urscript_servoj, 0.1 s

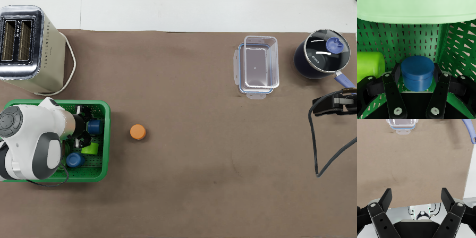R joints 1 1 7 -81 -5 81 12, 536 -340 399, 2 -10 -99, -5 -99 10, 87. L joints 12 8 -25 -130 -12 143 -89, 550 294 30, 9 -20 -98, 100 -1 9, 60. Camera 446 7 862, 16 -2 -99, 0 -100 2
servoj([0.0131, 0.0122, 0.1265, -1.4066, -0.0856, 1.4125, 0.2038]) # right
rq_move(1) # right
servoj([0.2087, 0.1365, -0.4400, -2.2657, -0.2060, 2.5041, -1.5524]) # left
rq_move(80) # left

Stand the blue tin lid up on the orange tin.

servoj([0.2086, 0.1365, -0.4400, -2.2657, -0.2059, 2.5041, -1.5537]) # left
rq_move(93) # left
